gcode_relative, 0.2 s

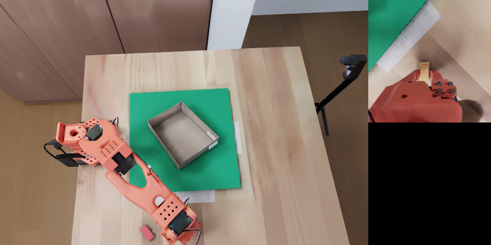R 183 -201 18, -2 1 -100, 70 -72 -2, 14. Camera 184 -202 664, 2 35 -94, 100 -5 0

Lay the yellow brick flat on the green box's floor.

G91 G1 X-0.5 Y0.9 Z8.4 A0.6 B0.5 C0.0 S0.0
